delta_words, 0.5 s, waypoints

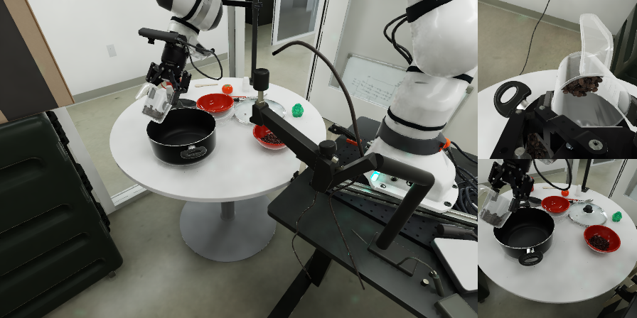R -237 368 703, -33 77 -55, -88 -2 48, 81. Camera 597, 0 65 76, 100 0 0

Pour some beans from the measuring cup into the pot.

R left 28 up 2 near 6 tipnear 3 cw 5 close 40
